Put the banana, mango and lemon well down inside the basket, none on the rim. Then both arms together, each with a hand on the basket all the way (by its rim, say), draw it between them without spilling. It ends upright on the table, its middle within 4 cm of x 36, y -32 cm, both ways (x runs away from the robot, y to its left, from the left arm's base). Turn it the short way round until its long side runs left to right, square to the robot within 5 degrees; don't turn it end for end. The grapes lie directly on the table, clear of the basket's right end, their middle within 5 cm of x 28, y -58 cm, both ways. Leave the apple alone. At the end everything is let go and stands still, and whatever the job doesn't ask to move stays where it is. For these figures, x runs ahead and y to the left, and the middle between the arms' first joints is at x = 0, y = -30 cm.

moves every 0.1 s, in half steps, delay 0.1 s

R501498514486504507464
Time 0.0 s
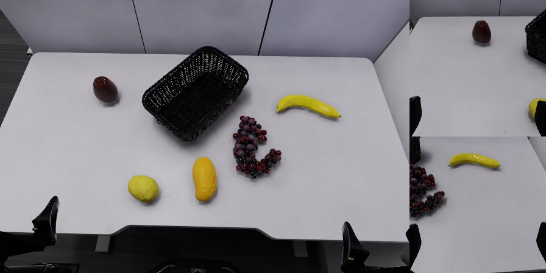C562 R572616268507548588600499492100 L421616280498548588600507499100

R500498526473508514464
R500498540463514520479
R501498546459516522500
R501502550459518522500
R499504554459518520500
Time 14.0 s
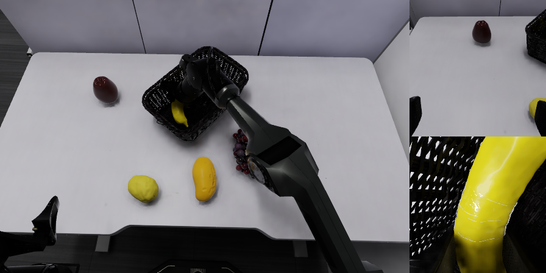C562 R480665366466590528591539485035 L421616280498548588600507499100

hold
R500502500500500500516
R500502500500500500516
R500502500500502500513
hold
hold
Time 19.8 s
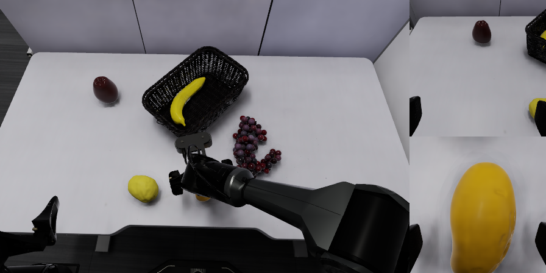C562 R499662307502594533598491520098 L421616280498548588600507499099

R505530510
R505528510
R504528508
R506526508
R506526508
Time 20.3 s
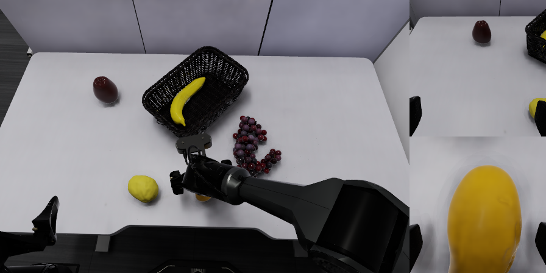C562 R499666308502594533598491520098 L421616280498548588600507499099

R506520506
R504514506
R504512504
R504510504
R504510504
R504510504
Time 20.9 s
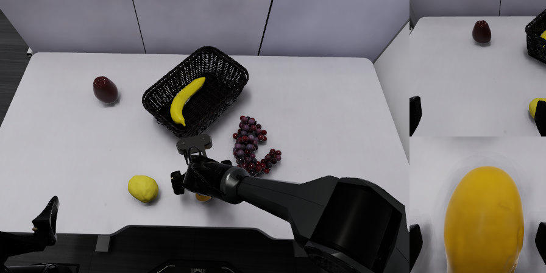C562 R499668309502594533598491520098 L421616280498548588600507499099

R504508502
R502504502
hold
hold
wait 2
R500500498500498500460
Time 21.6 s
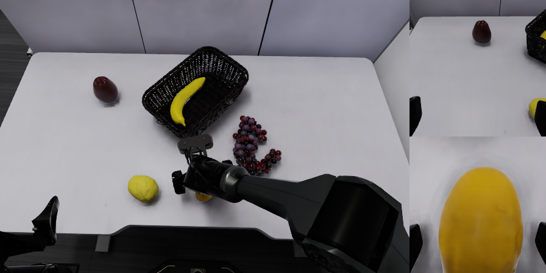C562 R500669309503594533598491519098 L421616280498548588600507499099

R500500498500498500460
R500500500500498500460
R500500500500498498460
R500500500500500500460
R500498500500500500460
